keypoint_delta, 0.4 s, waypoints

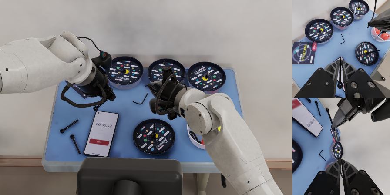R 18 838 702, -55 45 70, -13 -88 46, 2. L -110 869 685, 35 91 23, 69 -9 -71, 4. Camera 976, 0 79 62, 100 0 0

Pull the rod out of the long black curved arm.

R431510516535554468541571474 L435524507474508510476505500
